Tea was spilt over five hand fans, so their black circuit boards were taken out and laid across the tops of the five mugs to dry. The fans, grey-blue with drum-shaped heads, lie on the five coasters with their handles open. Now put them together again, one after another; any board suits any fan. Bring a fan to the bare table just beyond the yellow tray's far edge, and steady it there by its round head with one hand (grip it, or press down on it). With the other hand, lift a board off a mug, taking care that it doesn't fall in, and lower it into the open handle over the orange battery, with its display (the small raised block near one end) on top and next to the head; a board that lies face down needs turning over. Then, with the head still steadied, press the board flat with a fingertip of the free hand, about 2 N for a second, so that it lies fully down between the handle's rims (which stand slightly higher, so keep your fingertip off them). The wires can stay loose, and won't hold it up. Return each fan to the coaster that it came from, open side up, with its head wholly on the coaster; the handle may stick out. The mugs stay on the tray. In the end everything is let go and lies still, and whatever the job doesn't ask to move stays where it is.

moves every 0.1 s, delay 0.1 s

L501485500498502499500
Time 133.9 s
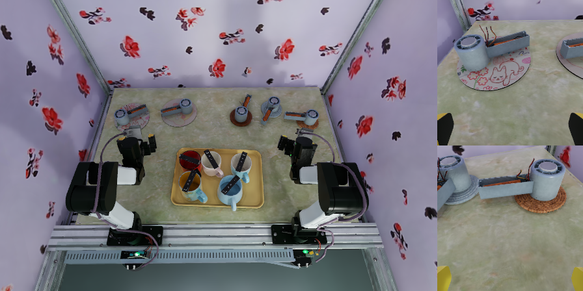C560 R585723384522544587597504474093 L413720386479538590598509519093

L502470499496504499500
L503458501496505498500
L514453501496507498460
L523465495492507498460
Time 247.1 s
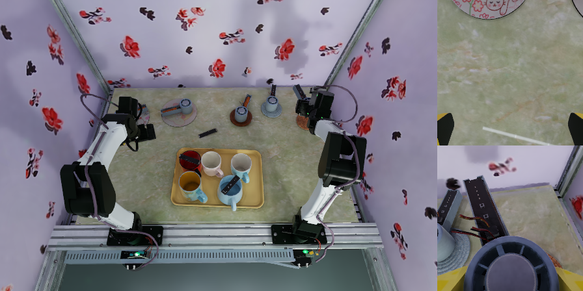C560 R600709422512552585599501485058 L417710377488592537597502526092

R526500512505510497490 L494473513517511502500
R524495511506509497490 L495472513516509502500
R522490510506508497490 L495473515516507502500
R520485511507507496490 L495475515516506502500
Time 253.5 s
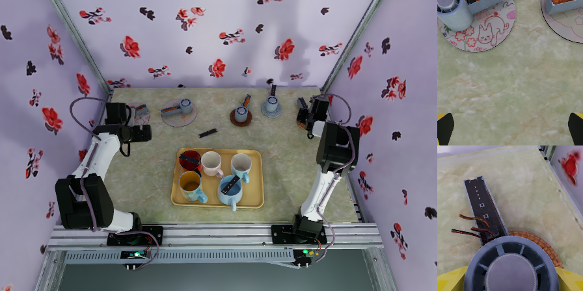C560 R608729423522562575596499473058 L415706381496583555600500508092

R497539493492499502490
R497540493491499502490
R497541492491499502490
R497544491490499503490
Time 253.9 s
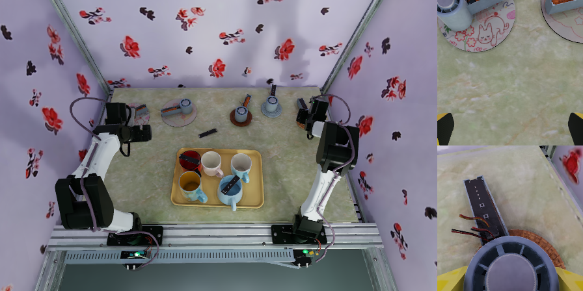C560 R608730424522562575596499473058 L415706381496583555600500508092

R497547489489500503490
R496549488488499503490
R500500500500500500490
R500500500
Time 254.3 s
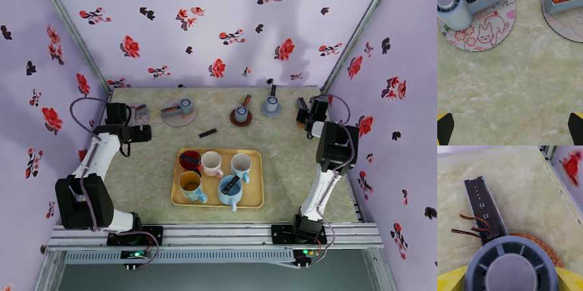C560 R609730424522561576596499473058 L415707381496583555600500508092

R500502499
R500503499
R500503499 L514503505499506500460
R500503499 L529506509498512500460
R500503499 L530506510499513500467
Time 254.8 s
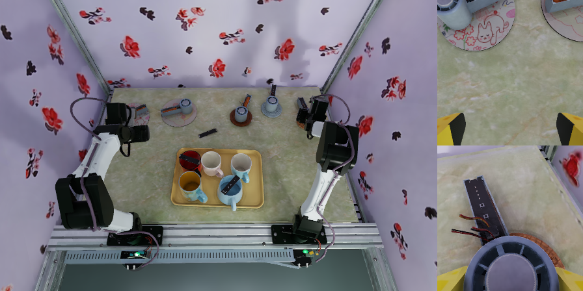C560 R609730425522561576596499473058 L416708381496584554600500507063

R500503499 L538503514500517500487
R500503499 L541498518501518501493
R500502499 L543497521502519501500
R500502499 L546495525503520500500
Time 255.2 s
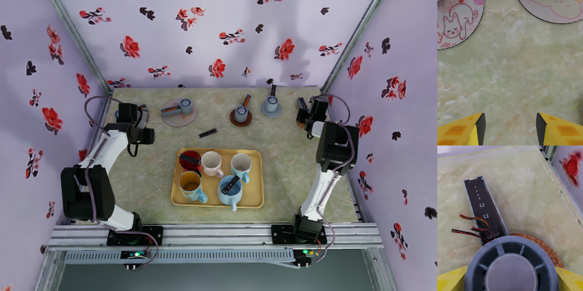C560 R609730425522561576596499473058 L426714382504587548600499493041

R500502499 L546493525504520500500
R500502499 L544493526504520500500
R500502499 L546494526504521500500
R500503499 L547495526504521500500
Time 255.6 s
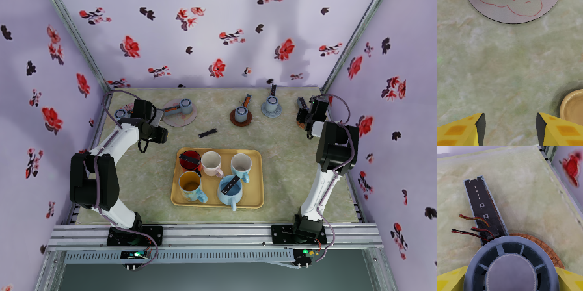C560 R609730425522561576596499473058 L438717386513589544597499475041

R500503499 L547496524504520500500
R500503499 L549498523504521500500
R500503499 L549498522503521500500
R500503499 L547498522503520500500
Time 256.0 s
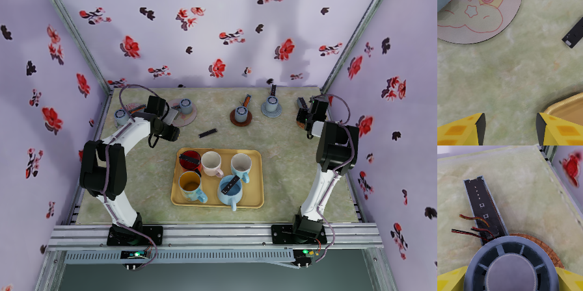C560 R609730425522561576596499473058 L450721391520590539590499457041

R500502499 L549498521502521500500
R500502499 L550500518501522500500
R500502499 L548500515500521500500
R500502499 L548502512499521501500
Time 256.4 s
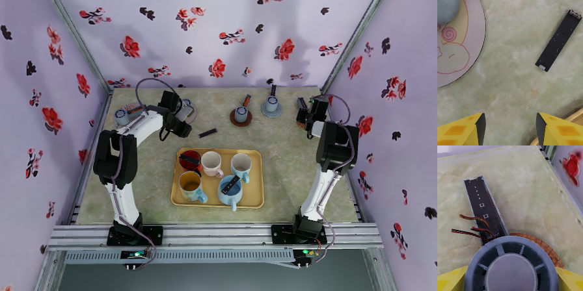C560 R609730425522561576596499473058 L463723398527590536581499441041

L548503510499522501500
L547503509499521502500
L542504506498520502500
R500502499 L536503503498518502500
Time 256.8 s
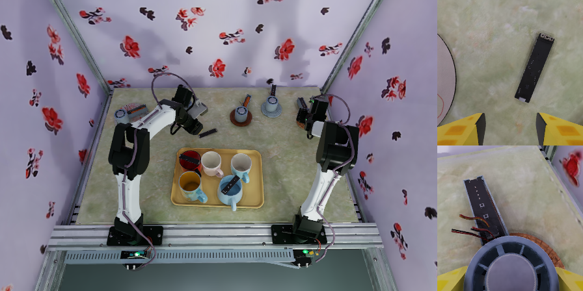C560 R609730425522561576596499473058 L475726403531590530569500428041

L530502501498516501500
L526501499498514501500
L524500498498512501500
L522499497498511501500
